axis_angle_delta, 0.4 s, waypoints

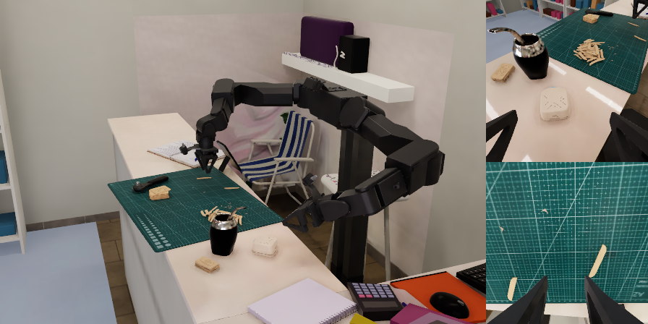R 485 -119 61, 3 2 -100, 10 -99 -2, 39. L 397 493 126, 58 -69 -43, -77 -64 0, 99. Camera 982 1689 772, -32 -88 -34, -94 34 0

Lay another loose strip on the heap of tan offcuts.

right position: -0.4 -3.9 -0.1; rotation: -0.18 0.17 -0.97 7.6; gripper: 4.1
left position: 0.0 0.0 0.0; rotation: -0.52 0.42 0.74 0.1; gripper: 10.0
